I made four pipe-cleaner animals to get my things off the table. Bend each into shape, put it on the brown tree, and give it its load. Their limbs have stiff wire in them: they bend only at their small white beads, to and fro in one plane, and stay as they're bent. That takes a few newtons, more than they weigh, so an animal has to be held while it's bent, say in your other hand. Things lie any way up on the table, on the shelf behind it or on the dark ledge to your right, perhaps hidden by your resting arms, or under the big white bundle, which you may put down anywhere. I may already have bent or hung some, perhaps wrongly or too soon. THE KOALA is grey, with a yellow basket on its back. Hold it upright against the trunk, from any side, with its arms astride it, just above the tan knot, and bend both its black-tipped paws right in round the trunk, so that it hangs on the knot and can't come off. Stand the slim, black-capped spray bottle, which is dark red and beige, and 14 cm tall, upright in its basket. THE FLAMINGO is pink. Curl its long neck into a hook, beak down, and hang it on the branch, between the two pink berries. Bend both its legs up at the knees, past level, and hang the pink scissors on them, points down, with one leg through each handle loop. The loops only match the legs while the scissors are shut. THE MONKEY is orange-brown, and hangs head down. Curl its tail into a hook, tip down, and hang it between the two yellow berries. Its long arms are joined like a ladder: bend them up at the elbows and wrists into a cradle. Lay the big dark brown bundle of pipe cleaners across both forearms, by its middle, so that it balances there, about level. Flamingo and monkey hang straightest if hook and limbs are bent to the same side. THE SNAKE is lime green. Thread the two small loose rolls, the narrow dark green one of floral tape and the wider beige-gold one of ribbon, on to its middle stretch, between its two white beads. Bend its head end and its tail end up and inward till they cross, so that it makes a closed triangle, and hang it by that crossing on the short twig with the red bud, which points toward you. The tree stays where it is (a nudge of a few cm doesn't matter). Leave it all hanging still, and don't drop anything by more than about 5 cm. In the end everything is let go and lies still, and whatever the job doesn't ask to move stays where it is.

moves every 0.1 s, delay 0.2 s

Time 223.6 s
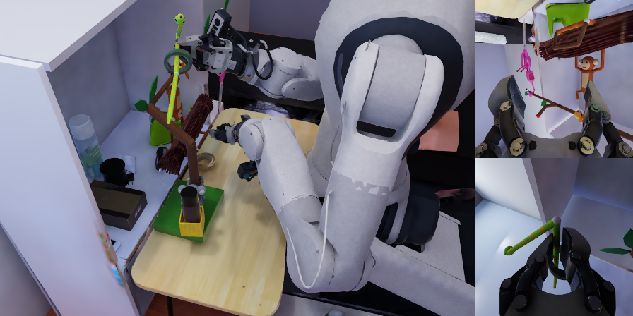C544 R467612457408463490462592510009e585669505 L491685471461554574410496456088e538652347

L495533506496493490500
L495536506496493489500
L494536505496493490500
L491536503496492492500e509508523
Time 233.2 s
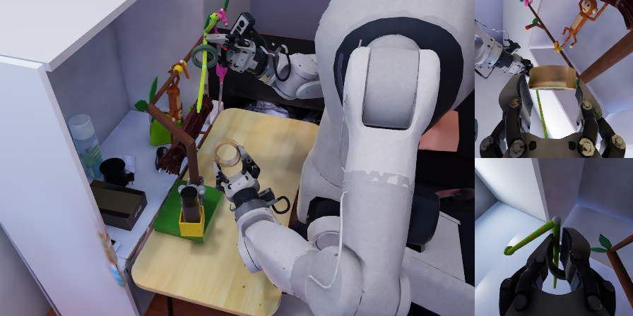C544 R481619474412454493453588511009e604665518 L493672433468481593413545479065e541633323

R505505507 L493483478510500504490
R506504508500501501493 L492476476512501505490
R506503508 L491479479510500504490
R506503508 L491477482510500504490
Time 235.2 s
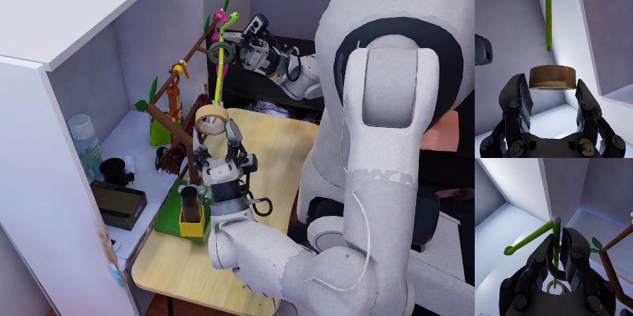C544 R490623484414449494448585511009e614659525 L487630412480430568406533507064e541630320

L500494500
L499496500
hold
Le503503502
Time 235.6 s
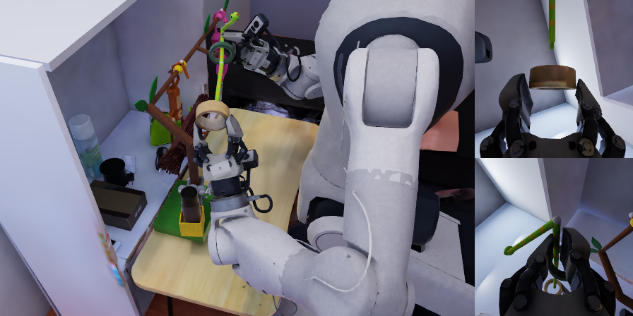C544 R490623485415448494448585512009e615659525 L487628412481428567406534509064e541630320

Le503503502
hold
hold
hold
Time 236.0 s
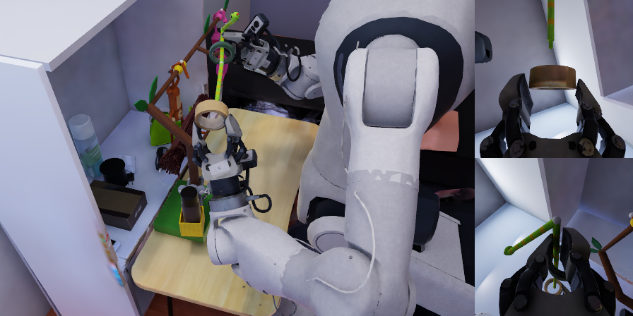C544 R490623485415448494448585512009e615659525 L487627412481428567406533509064e542631321

L503502510501500501490
L506505519
L505503524
L503501526
L502497530
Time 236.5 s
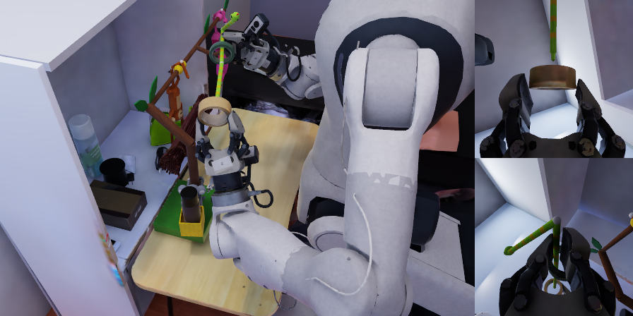C544 R490623485415448494448585511009e615659525 L488628417482428567406532509064e542634323

L502496534
L502496536
L502496537
L501498523
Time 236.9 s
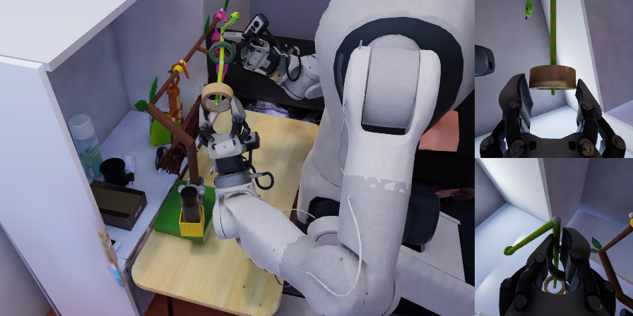C544 R490623485415448494448585511009e615659525 L489628430481428567406532509064e542641330

L501498523
L501499531
L501498523
L501498523
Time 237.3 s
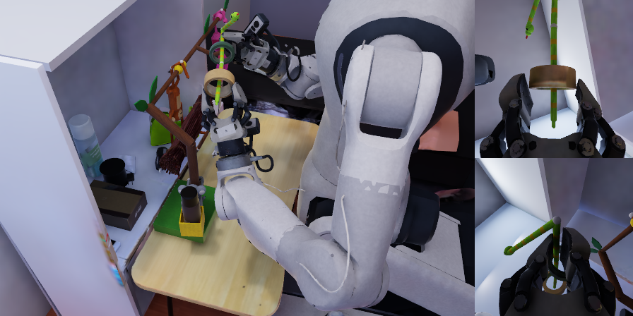C544 R490623485415448494448585511009e615659525 L490627442482428567406532509064e541646337

L501499531
L502498524
L501500521
L500501524
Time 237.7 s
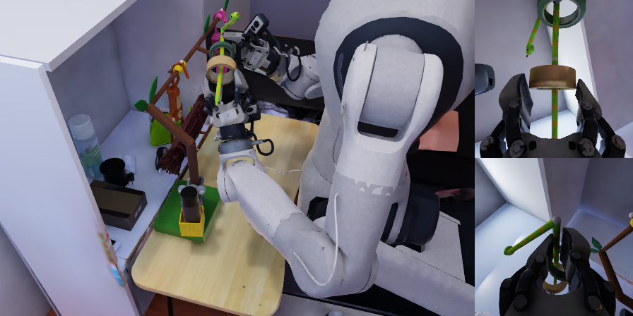C544 R490623485415448494448585511009e615659525 L491626452481427566406532509064e540651345

L501500523
L500501518
L499503515
L500503513
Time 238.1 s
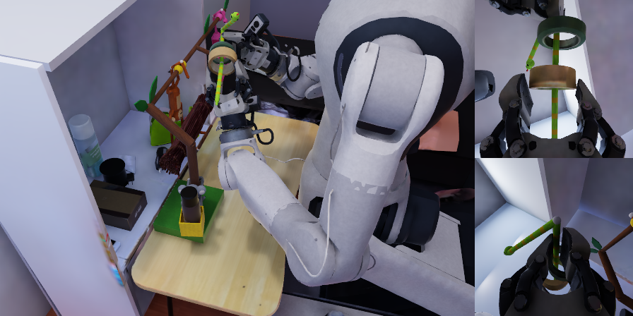C544 R490623485415448494448585511009e615659525 L491626461482427566406532509064e539654352

L500503511
L500502509
L499502506
L499504505
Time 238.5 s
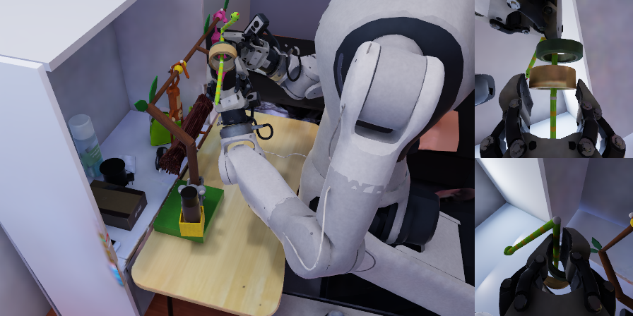C544 R490623485415448494448585511009e615659525 L491627465482427566406532509064e538655356

L499506505
L500506505
L500505503
L500503501
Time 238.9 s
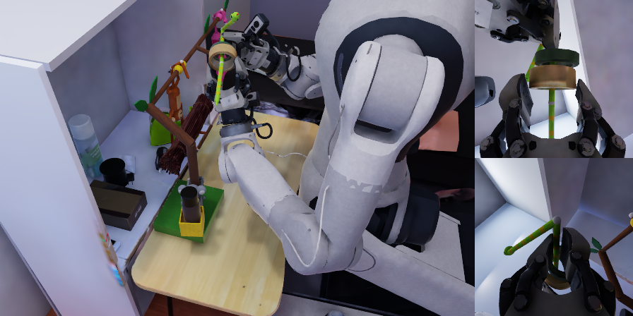C544 R490623485415448494448585511009e615659525 L491628467482428566406532509064e538656358

L499501500
L499500500500499500518
L500500500500499500518
L500500500500500500516
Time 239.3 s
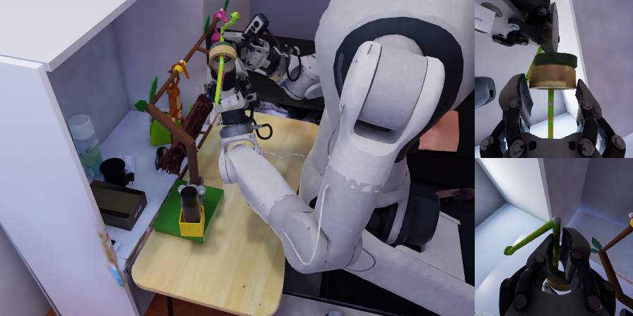C544 R490623485415448494448585511009e615659525 L491629468481428566406532509065e538656359

hold
hold
hold
hold
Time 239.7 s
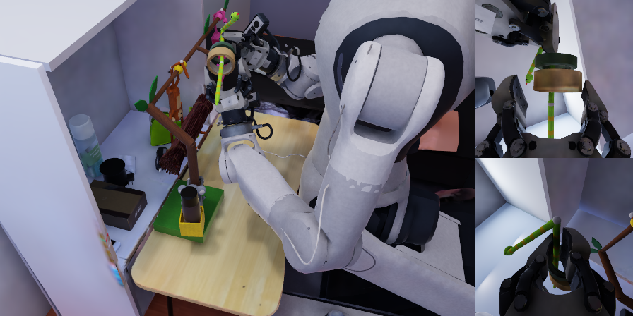C544 R490623485415448494448585511009e615659525 L491629468481428566406532509081e538656358

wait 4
L503511490
L505522481
L506531476
L507532476
R495497507498503500493 L496513487503498493460
R489495515496507499493 L484494497506497486460
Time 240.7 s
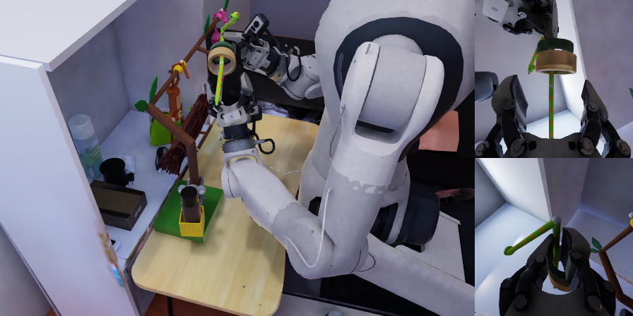C544 R490623485415448494448585511009e615659525 L493636460481427565406532509081e540656356

R486493519495508499493 L482480502509496484461
R487493519495508499493 L481479501510496484479
R487493519495508499493 L482479502511496485491
R486493519495508498493 L481479502511496486500
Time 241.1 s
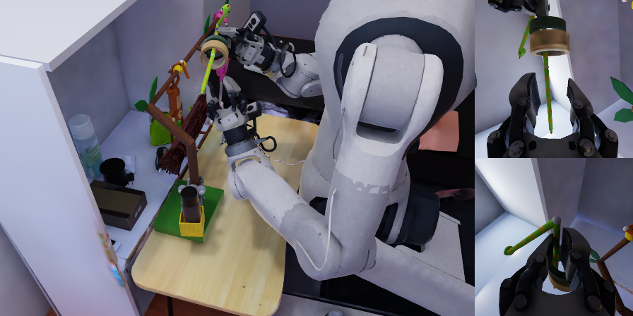C544 R487621490414450504451586511009e612662522 L486635458464427557413549508036e544657357

R487493518496507498493 L483481502511496487500
R490493515497506499493 L486484501509497489500
R492494512497505500493e492506488 L489487501507498491500
R495497507498503500493e495505490 L494492500504498496500
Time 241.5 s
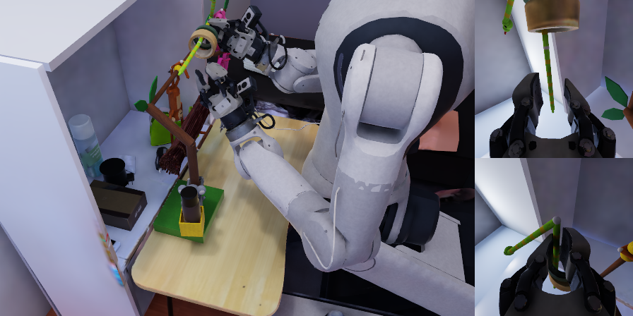C544 R482619497413453515454588511009e608664518 L478628459446428544424564511030e547659363

R496498506499503500493 L496493501504498497500
R495498506499503499493 L494494500504498496500
R495498507499503499493 L494494500504499496500
R496497506499502500493 L495494500504499496500
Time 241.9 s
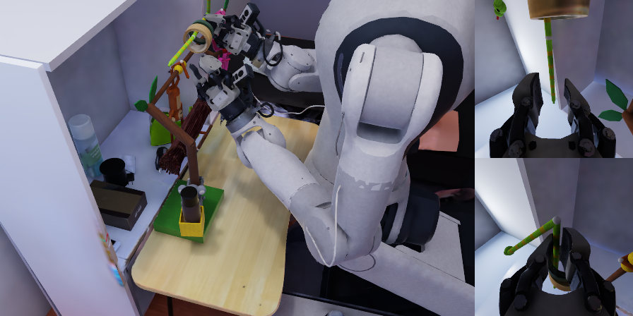C544 R479618500414454521455589511009e606666515 L475625459439430537429569514030e549660366

R496498505498502500493 L495494501503499497500
R496498505498503500493 L495494501503499497500
R497498505 L495494500503499497500
R498499503 L497494500503500498500
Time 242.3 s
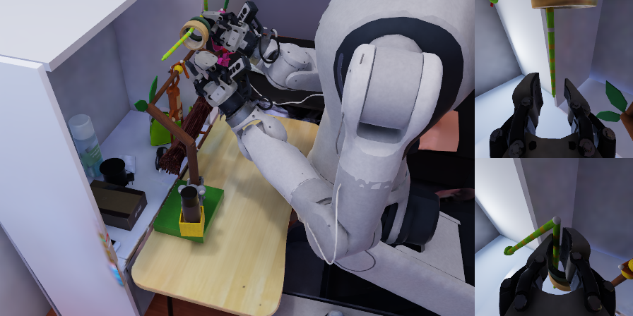C544 R478617502414455524456589510009e604667513 L473623459434432533433572516030e549660369

R498500502 L499497500
hold
hold
hold
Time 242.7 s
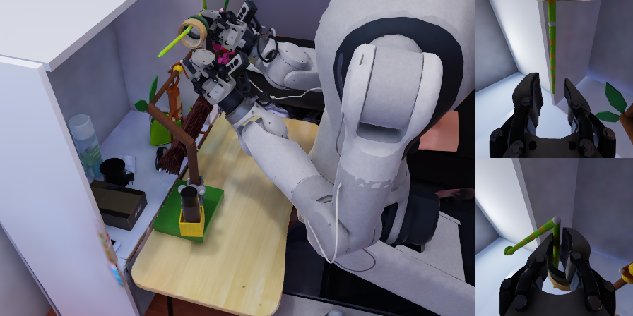C544 R477617503414455526456589510009e603667513 L472622459432433531435574518030e549660370

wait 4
L490490504499500501500
L480481508498500503500
L477477507
L480480507
L489489504500500500469
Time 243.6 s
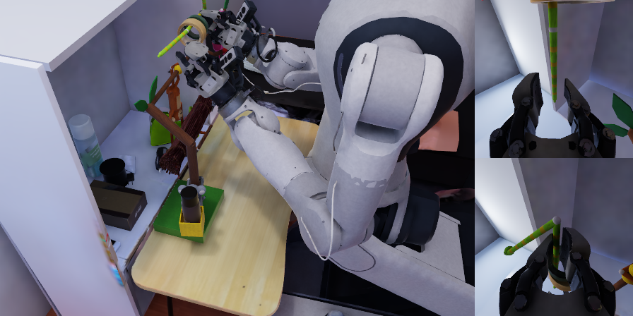C544 R477617503414455526456589510009e603667513 L467617461434432532433572517030e546660372

L497496501500500500469
L500501500500500500482
L501500500500500500492
L501500500500500500492
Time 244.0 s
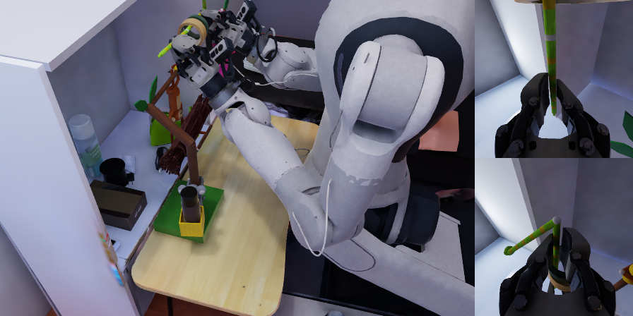C544 R477617503414455526456589510009e603667513 L463613462434432532433572517009e543660374

L501500500500500500492
L503496501493497503492
L505492501486494506492
L505490501483493507492
L505490501483493507492
L506490502483493507492
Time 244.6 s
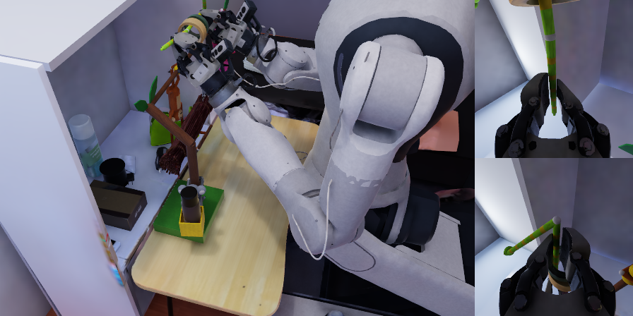C544 R477617504415455526456589510009e603667513 L464611463436433537428570503009e542659372

L506490502483493507492
L506491503484493506492
L506491504484493507492
L506491505483493507492
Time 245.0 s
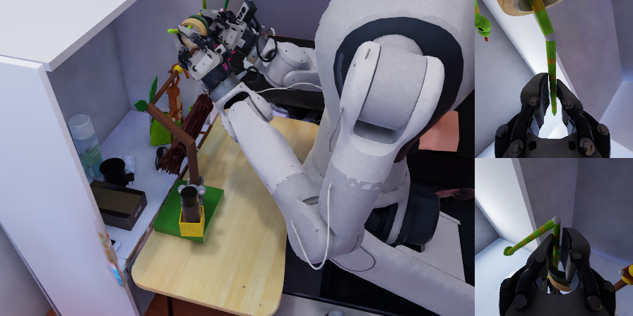C544 R477617504414455526456589510009e603667513 L467607464438437546423560479009e540658366

L507491506483493507492
L507491507483493507492
L507492507483493507492
L507492508484493507492
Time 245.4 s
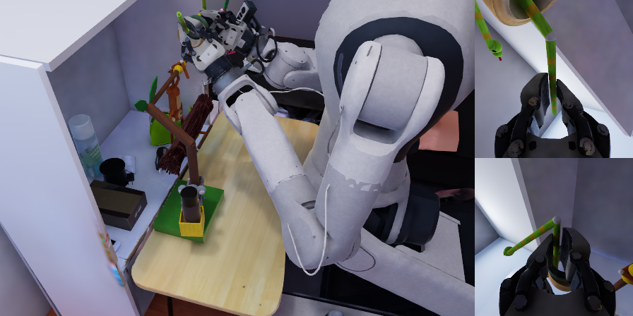C544 R477617503414455526456589510009e603667513 L469604466438444555422545457009e537657362

L507493508484493507492
L507494509483494507492
L507494509483494508492
L506495510484493508492
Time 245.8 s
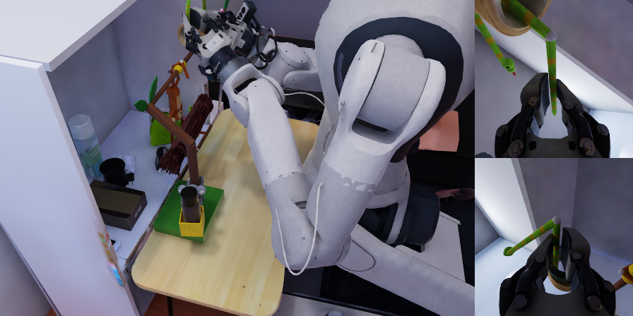C544 R477617503414455526456589510009e603667513 L471601470437452561424524440009e532654359

L506495510484493507492
L506496511483493507492
L506497511483494507492
L506498511484494507492e488495510
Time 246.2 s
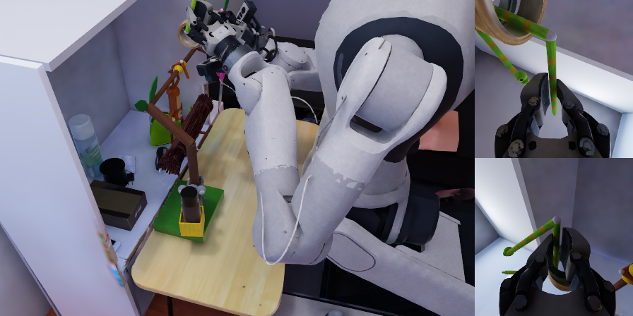C544 R477617503414455526456589510009e603667513 L474600474434462565430500429009e523651359

L506498511484493508492e491498513
L505499511484493507492
L504500511484494507492
L504501511484494507492
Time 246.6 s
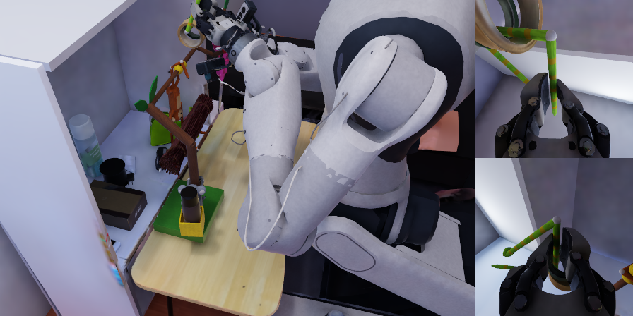C544 R477617503414455525456589510009e603667513 L476600478431472566439474425009e517648363

L504501511484493507492
L503502511484493507492
L503503512484493507492
L502501508491496504492
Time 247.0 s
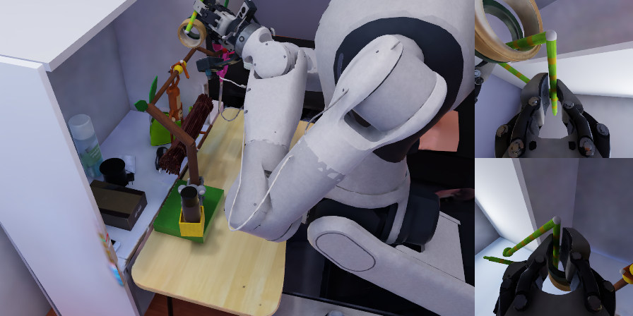C544 R477616503414455525456589510009e603667513 L477601483426481565450451428008e512645369

L502501506492497504492
L502502506490496505492
L501502507490496505492
L501503507490496504492
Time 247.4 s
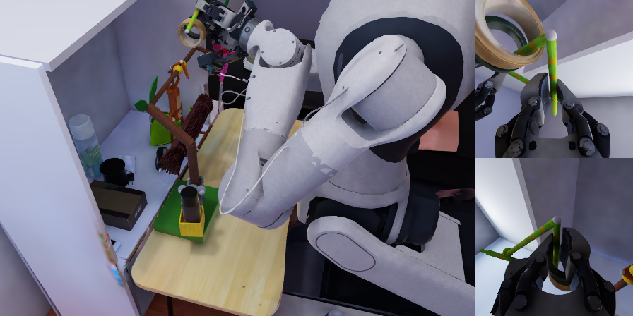C544 R477616503415455526456589510009e603667513 L477602486423486562459436435008e509644375

L501503506490496504492
L501503506491496504492
L501502505493497504492e505504510
L501500503497499502492e506505506
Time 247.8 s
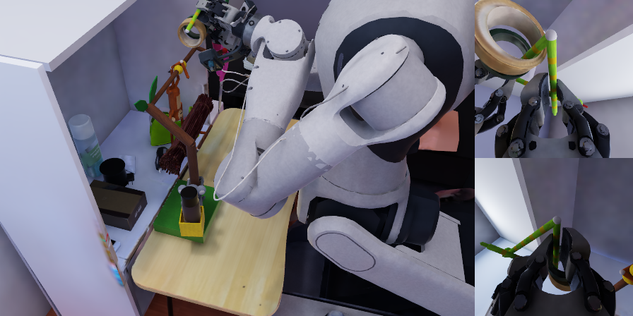C544 R477616503415455526456589510009e603667513 L477604488419491558467425443008e507642380

hold
L501498501501501500514
L501498501501500500513
L501498500500500500510
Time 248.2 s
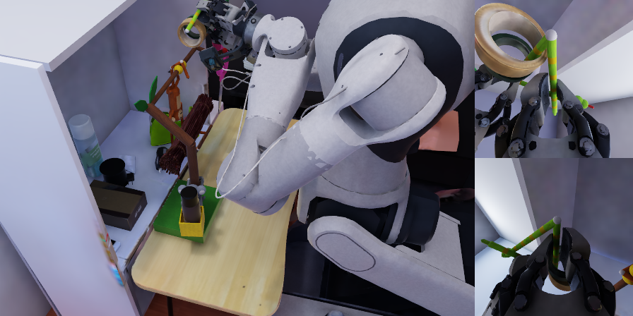C544 R477616504415455526456589510009e603667513 L478605489418492557470421446009e508643382

R502497499
R502497499
R501498500
hold
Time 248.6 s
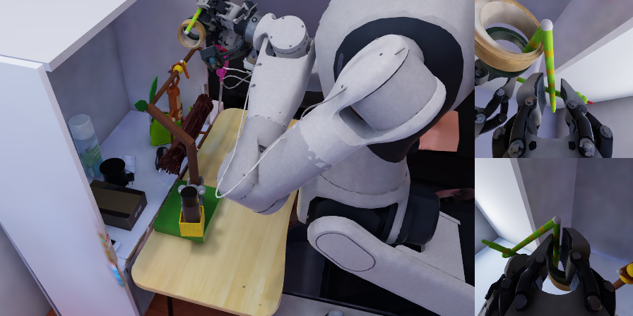C544 R477617504414455526457589510009e603667513 L478604489419492558470422446020e509643383

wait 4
L510501493
L520502486
L528505484
L528505483e523519489
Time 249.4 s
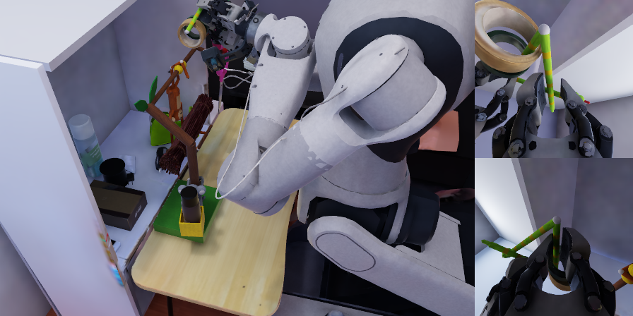C544 R477617504414455526456589510009e604667513 L480604487418491557471422445020e509644382

R509502500501500499493 L516494479502503503500e520515479
R519504500502499499493 L504484476504504505500
R524505500502498499493 L495476471505502508500
R515504501 L497484482503502505500
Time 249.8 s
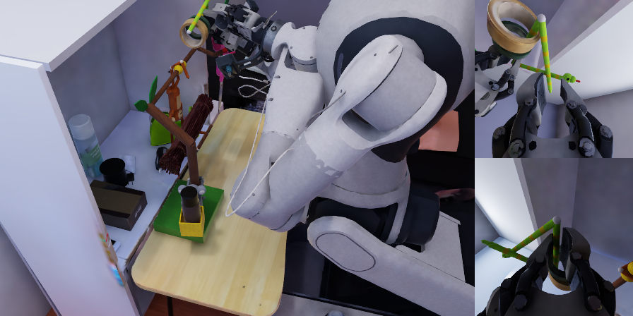C544 R480617504414455525456589511009e606666514 L488603479420488559472421445020e514648375

R519508500502500499493 L497488483502502505500
R528514500503500499493 L496486480504502507500e503495471
R534519499503500498493 L494484475504501508500e504492465
R520512499e525488501 L496492485502501504500
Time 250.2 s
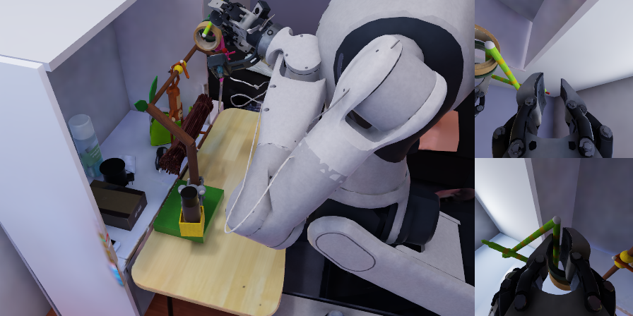C544 R488619504414455522456589513009e615662517 L486596471423478560477422442020e513645364

R518515499502501498493e522490496 L497500491501500503500
R524520500503503499493 L496505492502500503500
R528528500502504497493 L493509491501500503500
R517520500501502497493 L495508495
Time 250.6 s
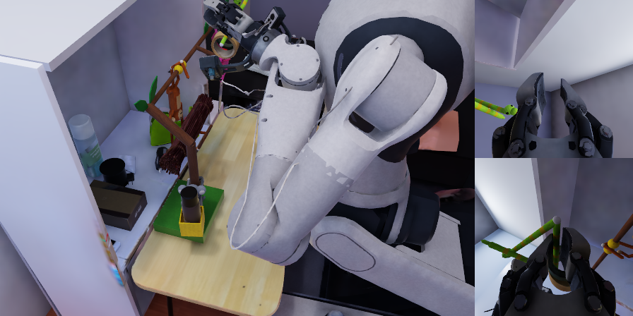C544 R498624503414454521457589517009e626657519 L484593464425470560482423439020e514643355

R514522501501503497493 L493513498500498500500
R517527504502507498493 L490520499
R519536504501508497493 L488528500499498498500
R512524501500504498493 L492519500
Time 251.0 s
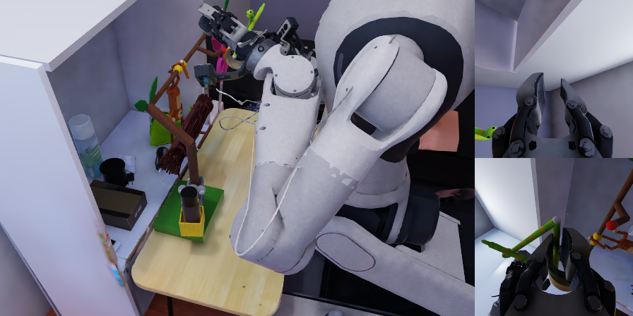C544 R506632504414456525460589521009e633653518 L482596462425468558485423438020e515642351

R504523505499506498493 L490520499499498498500
R500527512498510499493e498511474 L483526497500498497500
R499530513497511498493e496512472 L479532496499498496500
R500520509498508499493 L486521497499498497500
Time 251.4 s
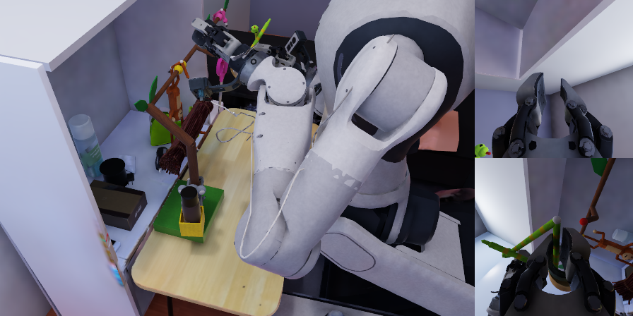C544 R510643506416457533464590525009e635653513 L477604462423470556484424437020e517642349

R494512509498506500493 L487513494499499498500
R490510511498506500493 L486509492500500498500
R490508512498505500493 L486508491
R492507510498504500493 L489506493500500499500
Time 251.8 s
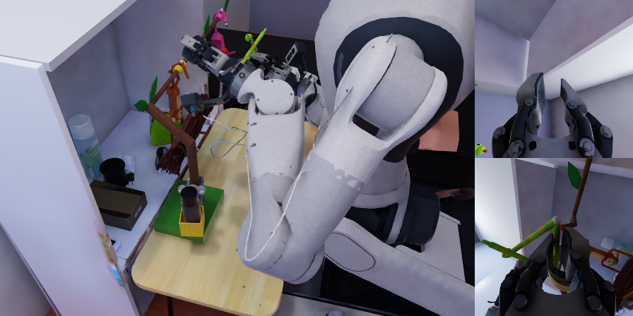C544 R509650511420460544468591526009e633657505 L470612460421474555482424438020e518641346

R493505508498504500493 L491505494
R494504506498504500493 L493503495500500499500
R496503506499503500493 L494503496
R496504505499502500493 L495503497
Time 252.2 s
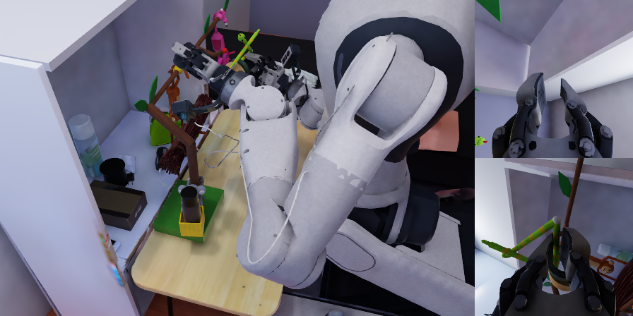C544 R505652514422461549469592525009e629660502 L466614457420475555481424438020e517639343

R496504505499503500493 L494503497500500499500
R496504505499503500493 L494503497
R497503504 L496501497
R499502502 L498501499
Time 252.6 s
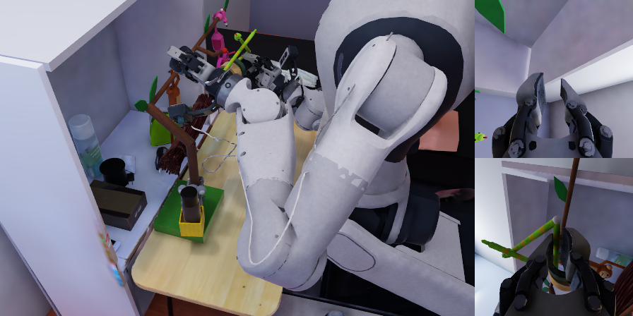C544 R504654516424461552470592524009e627661501 L464616455420477555479424438020e517638341

hold
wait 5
R491501502497500496493
R483502504494499493493
R480499504492499493493
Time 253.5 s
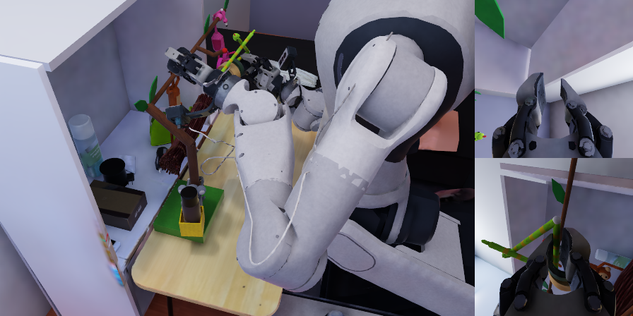C544 R503655517424463554472593524009e626662500 L463616455420476555480424438020e517637341

R481500505492499493493
R483502504493499494493
R485504504495500494493
R487507503495500493493
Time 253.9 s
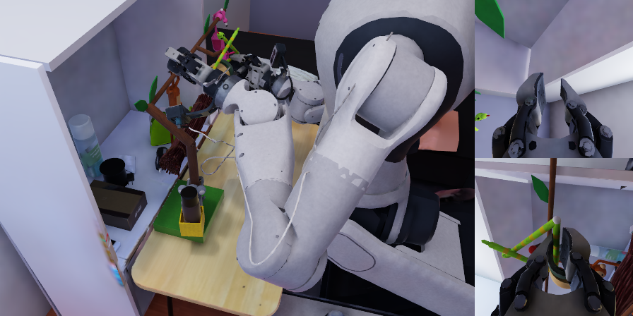C544 R495657519420478556483598513009e623664499 L463616455420476555480424438020e517637341

R488506503495500494493
R492503502496500497493
R494503502497500498493
R495505502498500497493
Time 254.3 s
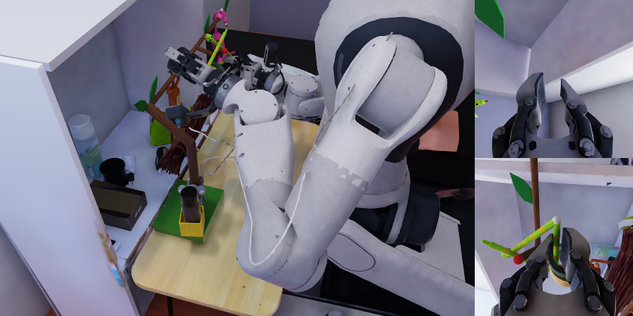C544 R490660520418490557492599506009e620665498 L463616455420476555480424438020e517637341

R495505501498500497493e497501493
R497504501e498501493
R499505501
R500507500
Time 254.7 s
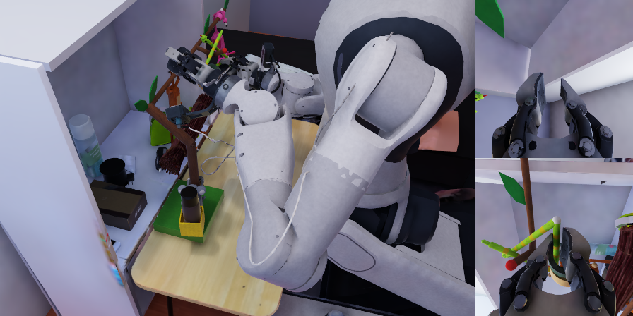C544 R488662520418494557496600503009e619666496 L463616455420476555480424438020e517637341

R500508500
R500505500
hold
hold
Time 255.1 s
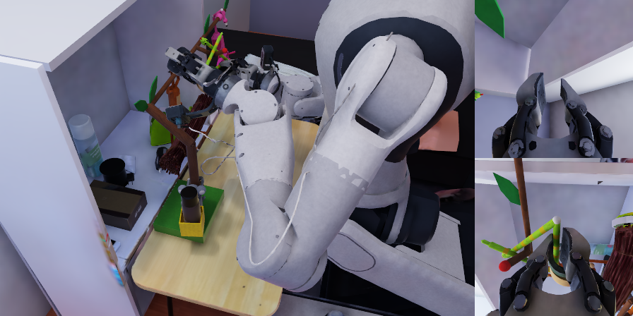C544 R488664520418495557496600503009e618666495 L463616455420476555480424438020e517637341

hold
hold
R500500500500500500517
R500500500500500500517
R500500500500500500514
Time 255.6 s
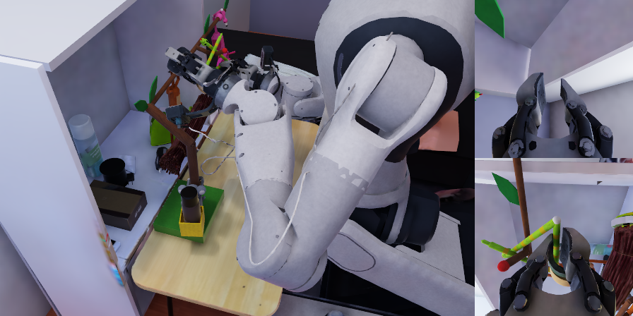C544 R488664520418495557496600503010e618666495 L463616455420476555480424438020e517637341

hold
hold
hold
hold
